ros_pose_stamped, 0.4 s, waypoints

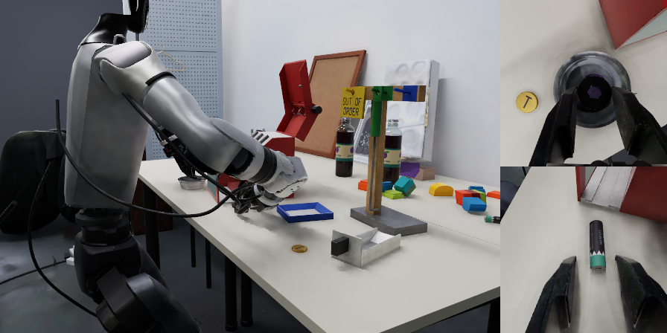R 240 -60 10, -15 81 -57, 98 17 -1, 37. L 202 206 43, 41 -26 -87, -49 -87 2, 30. Camera -95 -803 259, 42 89 -19, 91 -42 -1
right_pose: {position: {x: 0.2405, y: -0.0597, z: 0.0104}, orientation: {x: -0.572, y: -0.677, z: -0.294, w: 0.358}}
right_gripper: {position: 0.0368}
left_pose: {position: {x: 0.2015, y: 0.2059, z: 0.0427}, orientation: {x: 0.938, y: -0.242, z: 0.239, w: 0.075}}
left_gripper: {position: 0.0305}

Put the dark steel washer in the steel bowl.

right_pose: {position: {x: 0.2405, y: -0.0595, z: 0.0105}, orientation: {x: -0.571, y: -0.677, z: -0.295, w: 0.358}}
right_gripper: {position: 0.0367}
left_pose: {position: {x: 0.2043, y: 0.2047, z: 0.0343}, orientation: {x: 0.937, y: -0.242, z: 0.241, w: 0.073}}
left_gripper: {position: 0.0258}
